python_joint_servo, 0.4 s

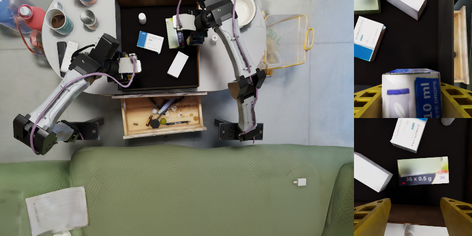R joints 26 139 140 -84 -22 -68, 417 -110 130, -4 39 -92, 99 10 -1, 66. L joints -34 94 74 -53 22 46, 262 128 137, 2 -47 -88, -99 -11 3, 51. Camera 151 2 1101, -8 -7 -99, 1 -100 7
right.servo_j([0.455, 2.421, 2.449, -1.457, -0.375, -1.191])
right.gripper.move(0.066)
left.servo_j([-0.598, 1.647, 1.298, -0.918, 0.380, 0.794])
left.gripper.move(0.051)

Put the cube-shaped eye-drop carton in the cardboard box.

right.servo_j([0.324, 2.395, 2.448, -1.613, -0.392, -1.531])
left.servo_j([-0.640, 1.791, 1.293, -0.733, 0.386, 0.794])
left.gripper.move(0.046)
